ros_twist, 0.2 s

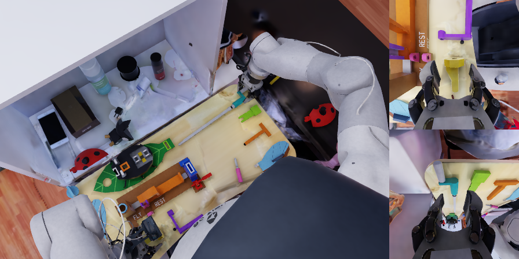R 425 -387 41, -4 23 -97, -100 -3 3, 47. L 193 160 22, 0 -64 -77, -100 -1 0, 71. Camera 131 39 1150, 25 -17 -95, -57 -82 0

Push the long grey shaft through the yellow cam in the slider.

right_twist: {linear: {x: 0.000, y: 0.000, z: 0.000}, angular: {x: 0.00, y: 0.00, z: 0.00}}
right_gripper: {position: 0.048}
left_twist: {linear: {x: -0.004, y: -0.017, z: -0.020}, angular: {x: 0.00, y: 0.00, z: 0.00}}
left_gripper: {position: 0.072}
